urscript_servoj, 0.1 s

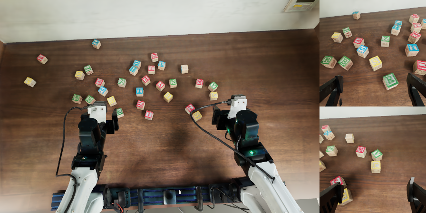R joints 6 50 21 -2 4 6, 304 -225 149, 85 4 -53, 2 -100 -5, 85. L joints -3 55 17 10 -2 4, 311 239 134, 88 1 -48, -2 -100 -5, 85. Camera 22 31 908, 36 -1 -93, -4 -100 -1
servoj([0.1104, 0.8803, 0.3608, -0.0413, 0.0686, 0.1092]) # right
rq_move(43) # right
servoj([-0.0504, 0.9605, 0.2884, 0.1806, -0.0425, 0.0645]) # left
rq_move(42) # left

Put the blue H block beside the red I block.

servoj([0.1499, 1.1327, 0.6082, -0.1766, 0.1061, 0.1980]) # right
rq_move(69) # right
servoj([-0.0728, 1.2040, 0.5291, 0.0823, -0.0179, 0.1316]) # left
rq_move(69) # left
